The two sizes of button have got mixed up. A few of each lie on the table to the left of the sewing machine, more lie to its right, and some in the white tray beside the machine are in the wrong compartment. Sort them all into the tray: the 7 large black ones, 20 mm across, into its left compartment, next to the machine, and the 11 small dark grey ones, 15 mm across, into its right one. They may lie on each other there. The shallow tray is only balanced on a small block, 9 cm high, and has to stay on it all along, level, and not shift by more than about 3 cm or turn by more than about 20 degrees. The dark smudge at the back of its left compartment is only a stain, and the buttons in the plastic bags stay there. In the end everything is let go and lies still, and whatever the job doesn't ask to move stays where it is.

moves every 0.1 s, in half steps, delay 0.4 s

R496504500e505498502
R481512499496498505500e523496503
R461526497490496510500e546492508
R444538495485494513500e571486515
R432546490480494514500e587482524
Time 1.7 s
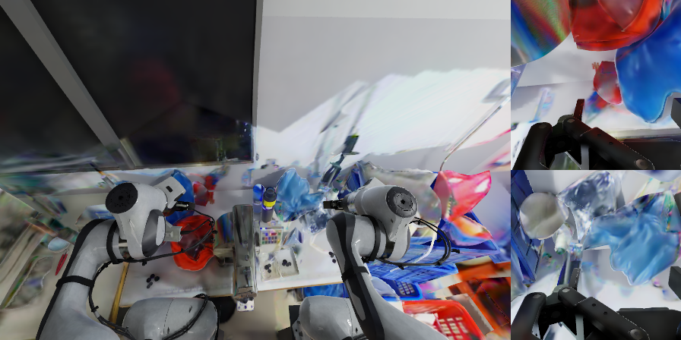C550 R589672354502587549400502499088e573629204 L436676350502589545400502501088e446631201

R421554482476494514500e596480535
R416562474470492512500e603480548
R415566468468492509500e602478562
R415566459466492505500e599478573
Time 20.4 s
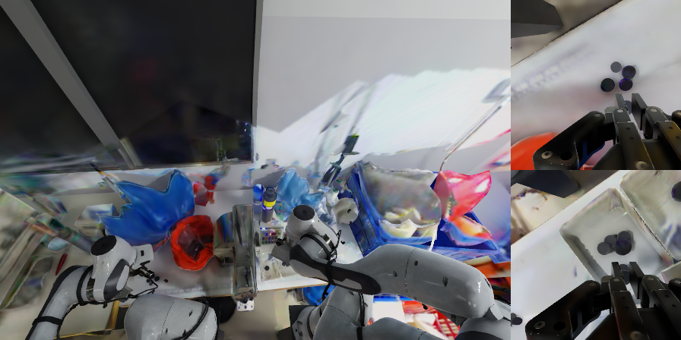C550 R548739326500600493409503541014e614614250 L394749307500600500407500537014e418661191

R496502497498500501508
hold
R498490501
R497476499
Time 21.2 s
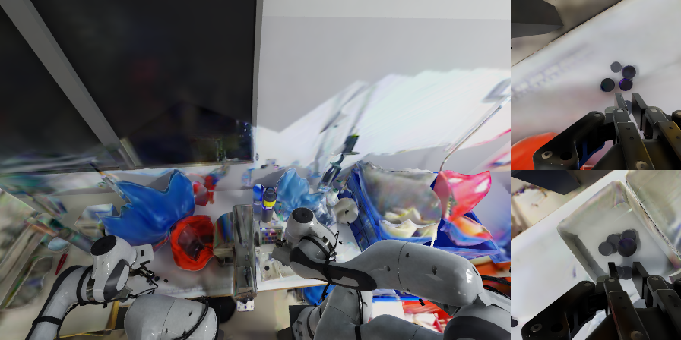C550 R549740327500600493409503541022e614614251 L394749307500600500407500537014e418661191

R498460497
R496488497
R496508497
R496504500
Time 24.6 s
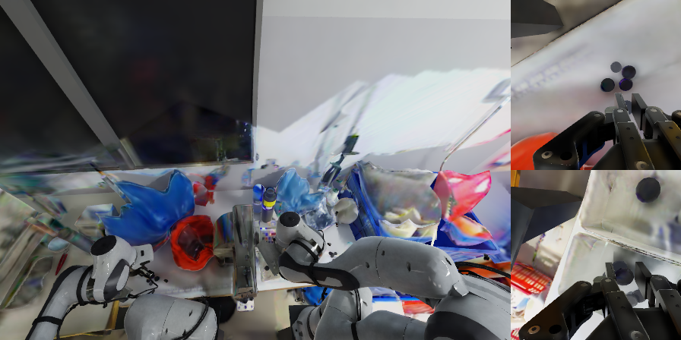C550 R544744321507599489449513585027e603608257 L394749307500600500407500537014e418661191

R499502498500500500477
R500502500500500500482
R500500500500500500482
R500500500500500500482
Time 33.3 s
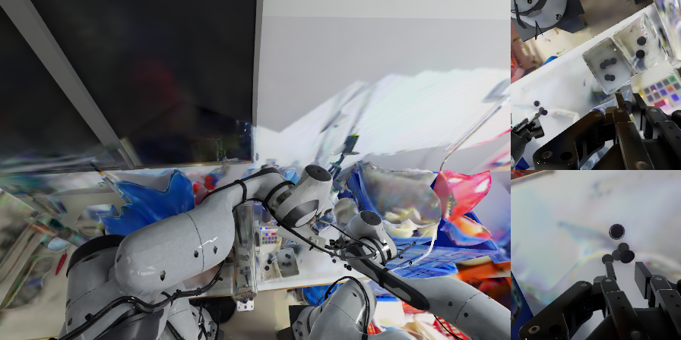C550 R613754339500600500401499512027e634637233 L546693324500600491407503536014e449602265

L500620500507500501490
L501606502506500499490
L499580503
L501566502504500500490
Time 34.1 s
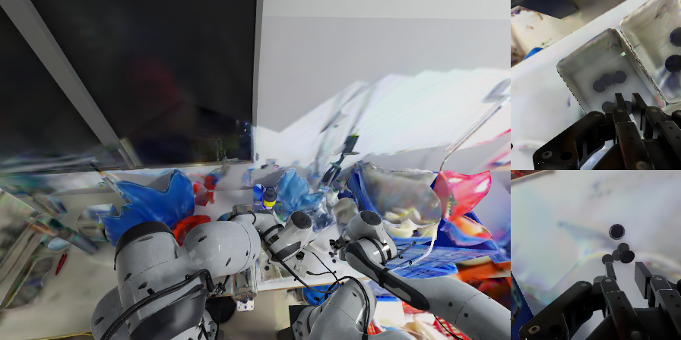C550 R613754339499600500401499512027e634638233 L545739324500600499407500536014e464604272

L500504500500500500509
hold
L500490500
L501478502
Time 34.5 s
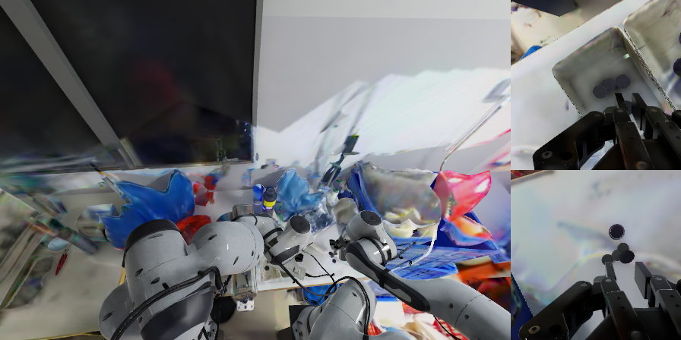C550 R613754339499600500401499512027e635639232 L545742324500600500407500536021e466605273

L500446500
L497426499
L497420499
L497428499
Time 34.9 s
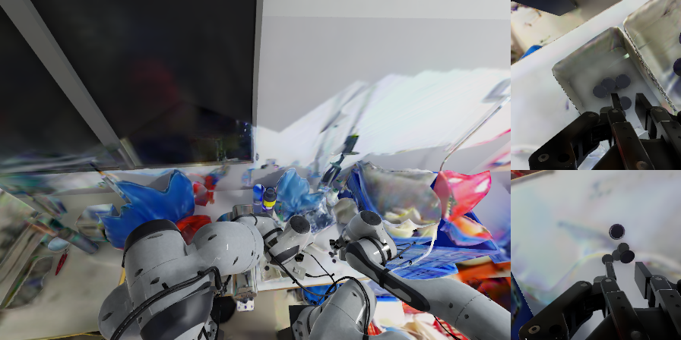C550 R613754339499600500401499512027e635639232 L545740324500600500407500536022e464604272

L498464501
L498490501
L500508500
L501504502
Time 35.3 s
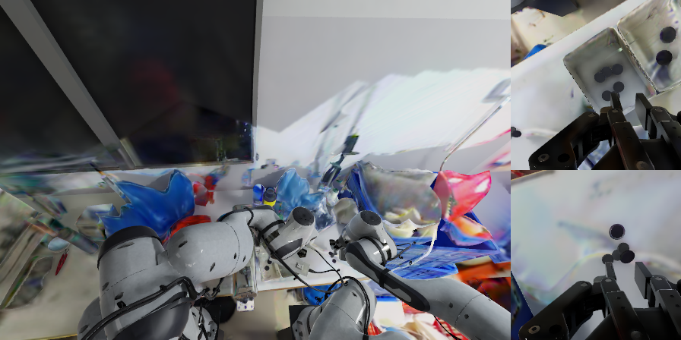C550 R613754339499600500401499512027e635639232 L545725324500600500407501536022e457603268

hold
hold
hold
hold
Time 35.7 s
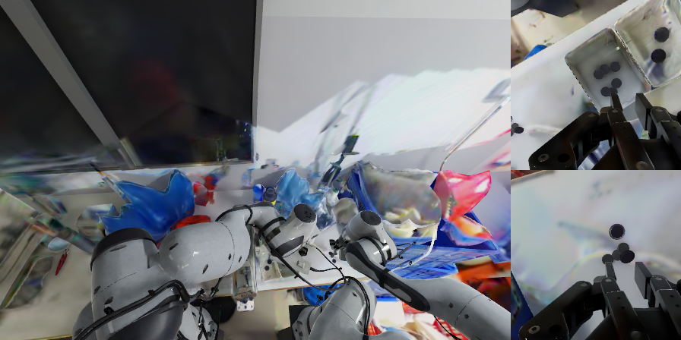C550 R613754339499600500401499512027e635639232 L545723324500600500407500536022e454603267

R497534479 L502476499500496500500
R495570459 L503452501500492500500
R494572462 L503414501497488499500
R497548479 L503398501496486500500
R501524493 L503380498494482501500
R499520498 L505374497494480501500
R501514502 L486374496492478502500
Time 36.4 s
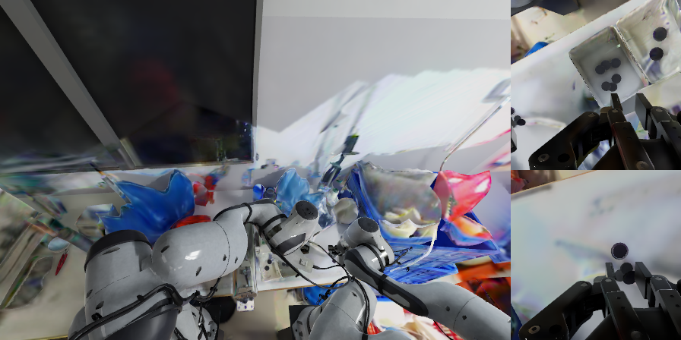C550 R612764332499600500401499512027e635639232 L545714324500600500405501531022e451602266

R501512502 L468378495492476502500
R499508503 L432402493494476501500
R499506503 L407420490494476501500
R501506502 L381460489494478501500
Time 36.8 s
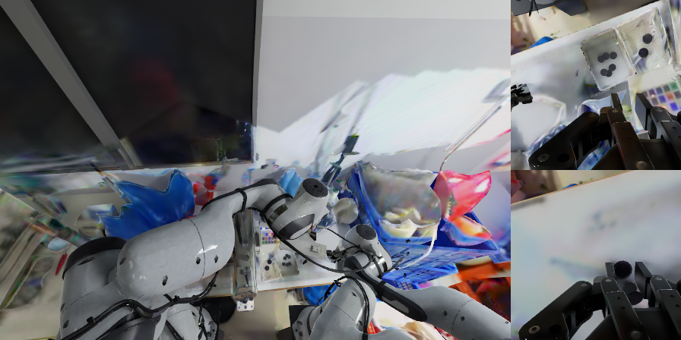C550 R613768331499600500401499512027e636641233 L545688324500600496401501516022e444603261

R501508502 L374480488496480500500
R501506502 L373502487497482502500
R501506502 L373502487497482502500
R500506500 L374502488497482502500
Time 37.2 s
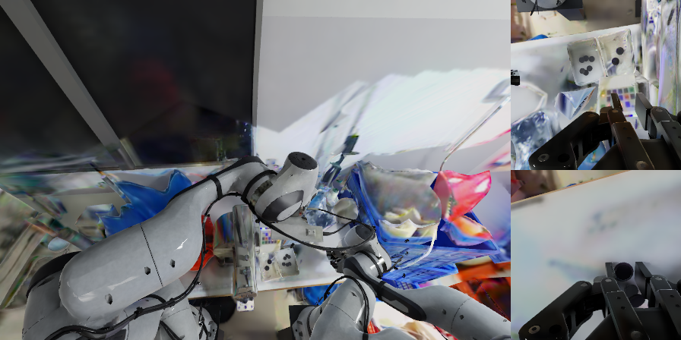C550 R612769331499600500401499512027e637641234 L527670323500600491400500498022e432605254

R500506500 L374504488497484499500
R502506499 L373510487497484499500
R502506499 L373516487498484501500
R502506499 L376532487499484503500
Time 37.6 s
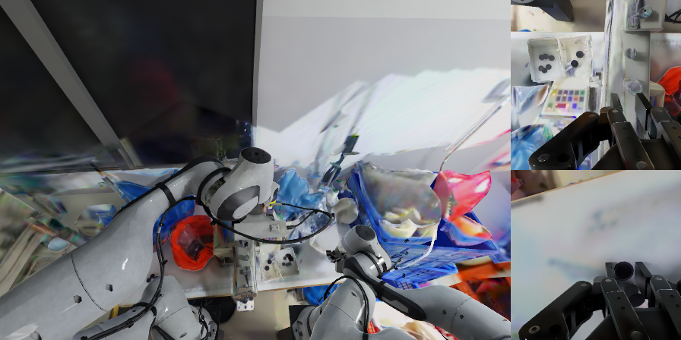C550 R612769332499600500401499512027e637641234 L500670320499599489401498484022e418613242

R502506499 L380542487501484502500
R502506499 L387560488500484500500e473566435
R502506499 L392570488502486499500e480568436
R502506499 L404584488503486501500
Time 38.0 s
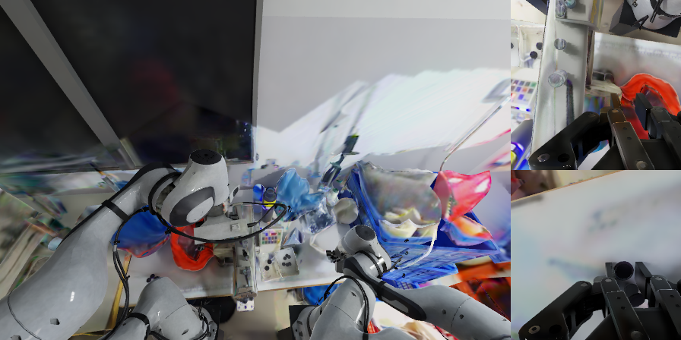C550 R612769332499600500401499512027e637641234 L472673318499599488405496470022e408624228

R502506499 L408592488505486502500
R502506499 L413598489505488502500
R502506499 L414600491506488499500
R502506499 L416600490506486499500
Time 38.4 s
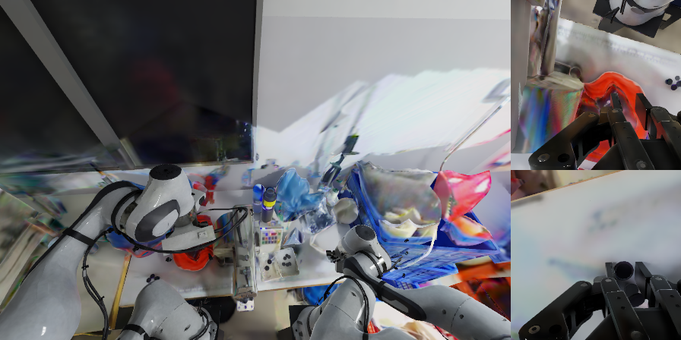C550 R612769332499600500401499512027e637641234 L449686315500599488409495458022e406636214

R502506499 L416600490506486499500
R502506499 L416600490504488500500
R502506499 L414600491504488500500
R502506499 L415598493504488500500e529516479
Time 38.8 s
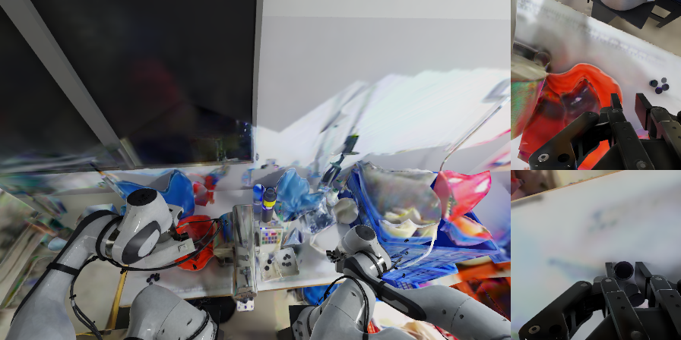C550 R612769332499600500401499512027e637641234 L431706312500600492415495448022e411648201

R502506499 L415600493506488499500e519508489
R502506499 L415600493506488499500
R502506499 L414602491506488499500
R502506499 L423588493504488500500
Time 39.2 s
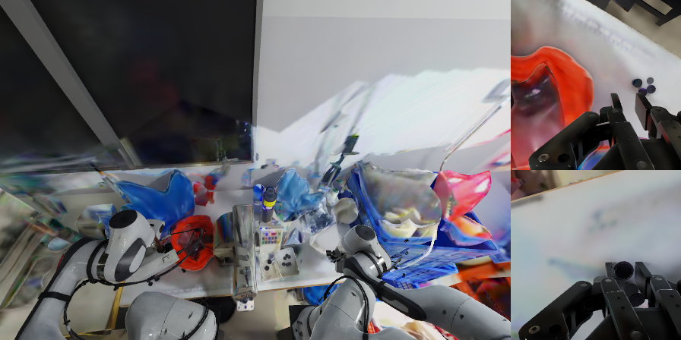C550 R612769332499600500401499512027e637641234 L412726309499600495421496439022e419653194

R502506499 L434578496504490500500
R502506499 L454556501502494499500
R502506499 L466544501502496499500
R502506499 L486520503e483510503
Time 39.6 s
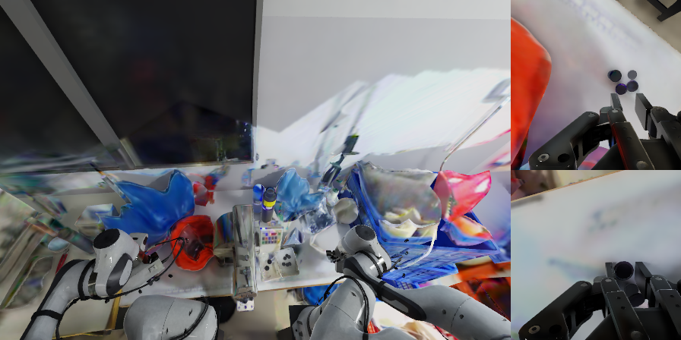C550 R612769332499600500401499512027e637641234 L394745307500600499428499431022e421652193

R502506499 L497510502e495508498
R502506499 L505502502
R502506499 L504502500
R502506499 L504502500
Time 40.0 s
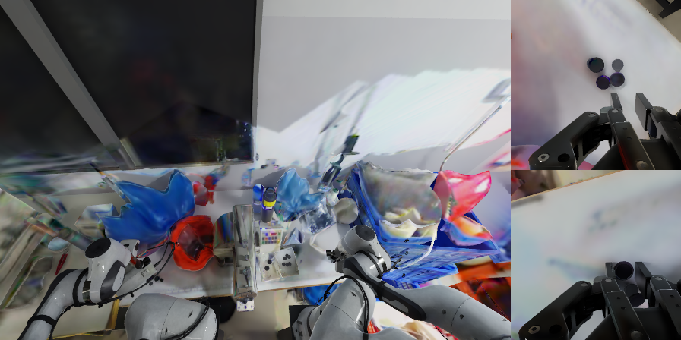C550 R612769332499600500401499512027e637641234 L386754306500600500431500428022e417652195

R502506499 L503502501
R502506499
R502506499
R502506499
R502502499 L516534488
R502498499 L530570476
R502500499500498500473 L532574475
R500500500500498500473 L518550483
R499502498500500500477 L502526492
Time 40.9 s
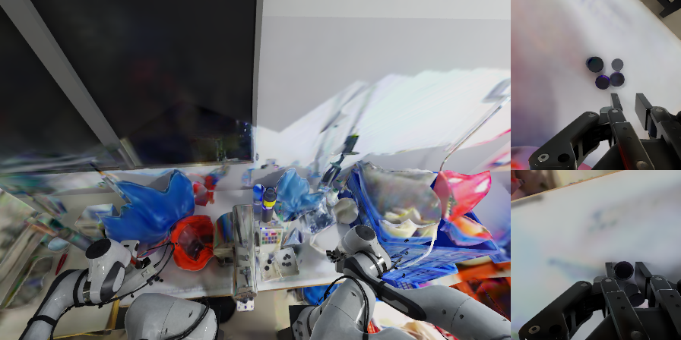C550 R612769332499600500401499512027e637641234 L387756306500600500430500428022e417653195

R499502498500500500483 L502518499
R500500500500500500483 L498510501
R500500500500500500483 L497506499
L499504498
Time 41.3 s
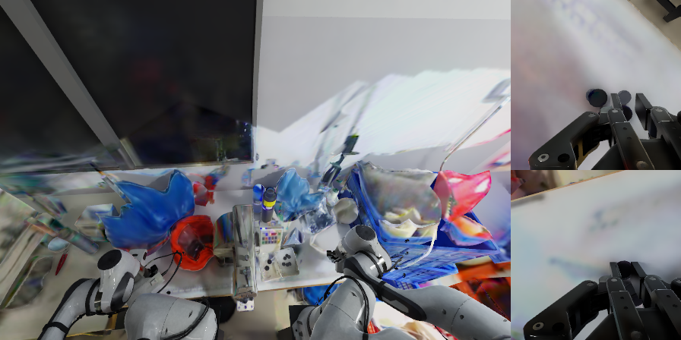C550 R612769332499600500401499511018e637641234 L392767302500600500430500428022e417654194

hold
R501488502 L499502498500498500478
R501474506 L497500499500500500478
R501446522 L497500499500500500480
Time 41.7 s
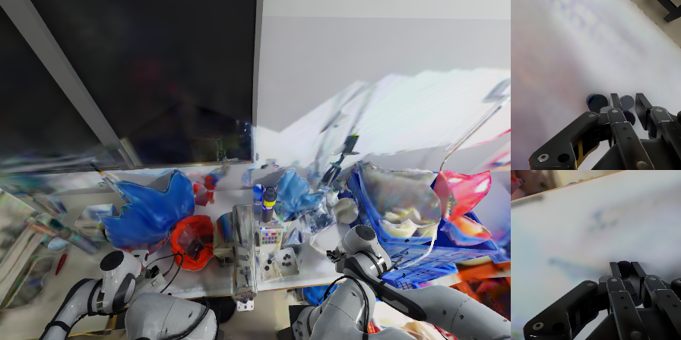C550 R612769332499600500401499511018e637641233 L392769302500600500430500428022e415655195

R502428536 L499500498500500500486
R504416544 L500500500500500500486
R503414542 L500500500500500500486
R501448522
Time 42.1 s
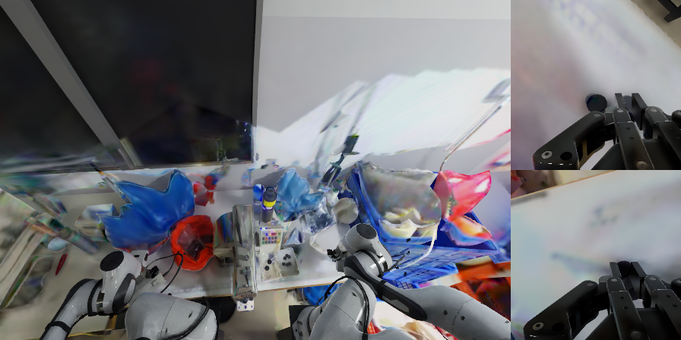C550 R613764333500600501401500511018e636640233 L392769302500600500430500428014e415654195

R498484505
R496504497 L498486501
L497472504e510484501
L485444513e511482503
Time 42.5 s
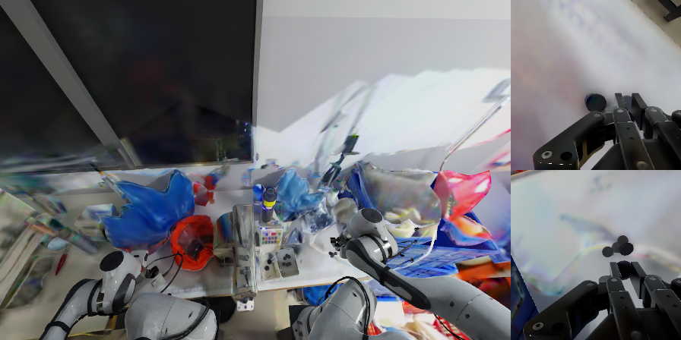C550 R614748341500600500401500511018e634638232 L392769302500600500430500428014e416654195

L477430520
L469416527
L472414527
L486448515
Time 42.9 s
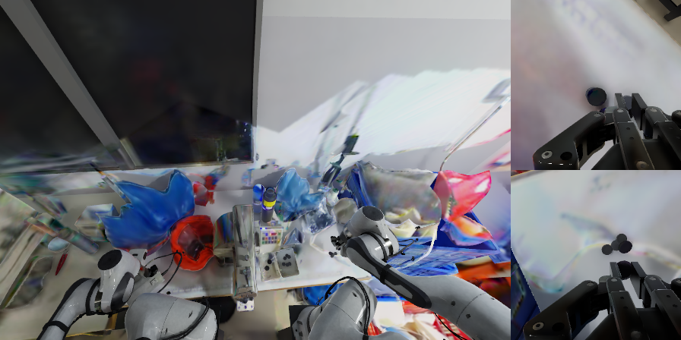C550 R614749341500600500401500511018e634638232 L391764303500600501431501428014e416653195

L497484504
L504504500
hold
hold
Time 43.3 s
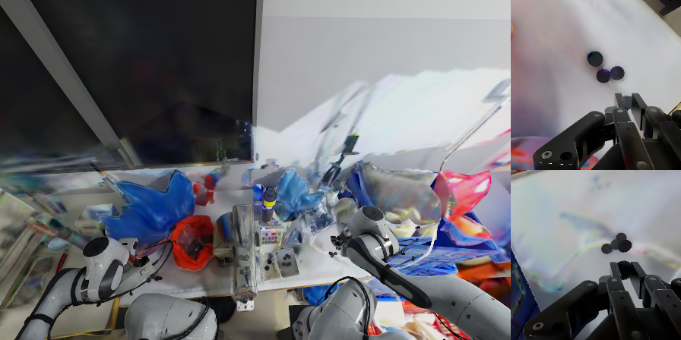C550 R614749341500600500401500511018e634638232 L385748308499600500431500428014e417650196

hold
hold
hold
hold
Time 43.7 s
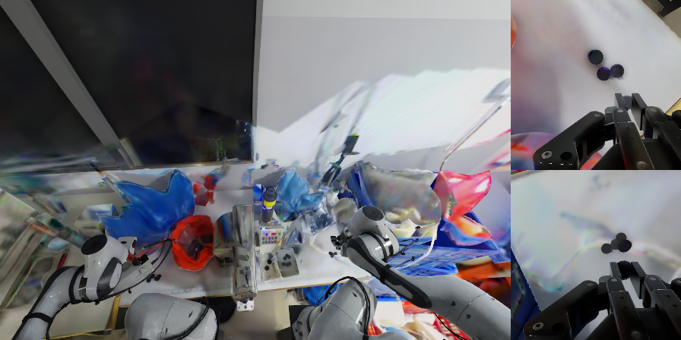C550 R614749341499600500401499511018e634638232 L386749308500600500430500428014e417650196

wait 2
L519484501
L537466500497502499490
L565442498496504500490
L574430497496504500490
L591416499496506500490
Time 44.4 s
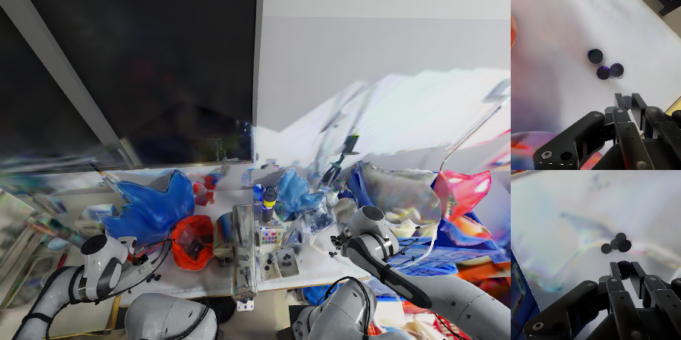C550 R614749341499600500401499511018e634638232 L386748308500600501430500428014e418651195

L598410498495506498490
L603406499493506499490e481530495
L604406501493506499490e459518509
L605404503495508498490
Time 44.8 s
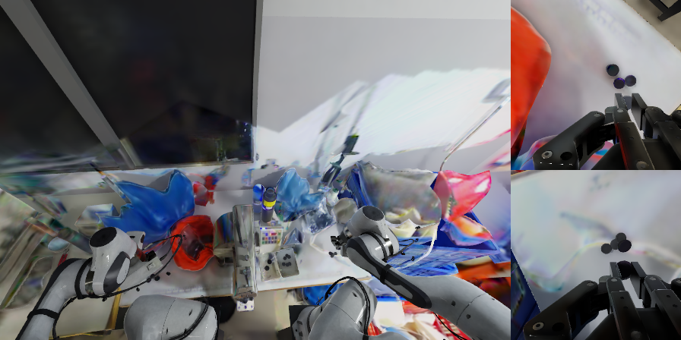C550 R614749341499600500401499511018e634638232 L401735308500600498427498431014e421653193

L602404502495508498490
L601404500495506498490
L601406500493506499490
L602406502493508499490
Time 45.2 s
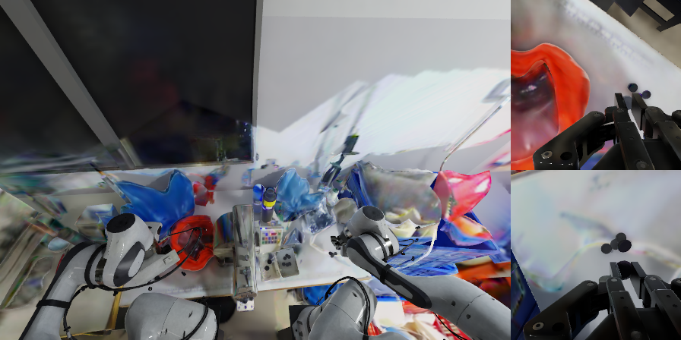C550 R614749341499600500401499511018e634638232 L422716308500600494424496435014e418656193

L605406503493508499490
L610414504495506498490
L614424507495506498490
L621440512496508497490
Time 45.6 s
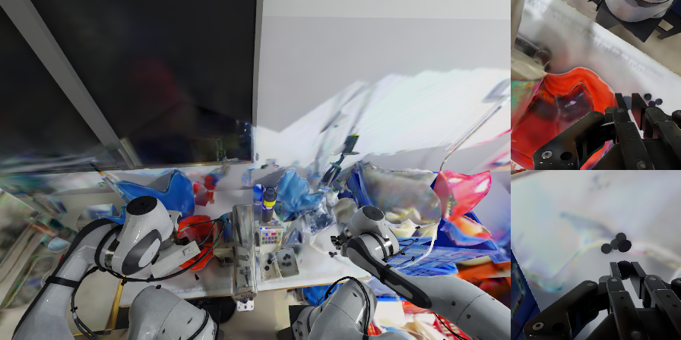C550 R614749341499600500401499511018e634638232 L443696308500600491420494440014e410648202

L628448515497508499490
L633466517499506498490
L635476520500506500490
L636490525502508499490
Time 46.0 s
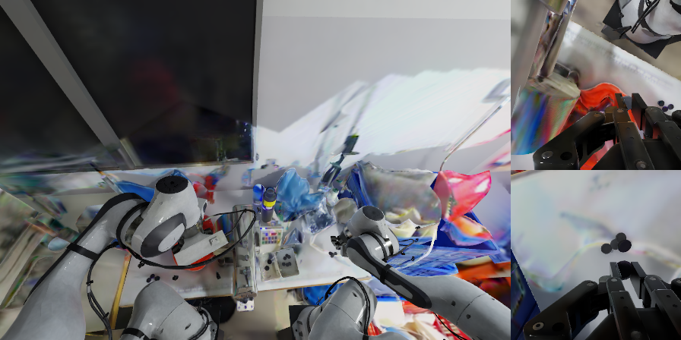C550 R614749341499600500401499511018e634638232 L466681310500599488417494445014e408633216

L636496525502508499490
L638500525501506497490
L636500525502506499490
L637502526502508499490
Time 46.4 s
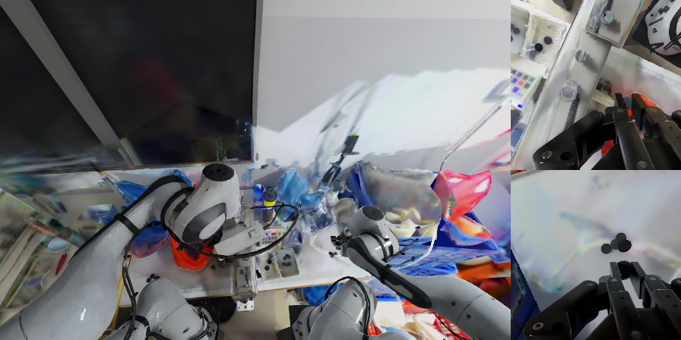C550 R614749341499600500401499511018e634638232 L493675313500599489414494450014e416618230

L637504524502508499490
L630530523503508498490
L622552521504510500490
L591594515504510500490
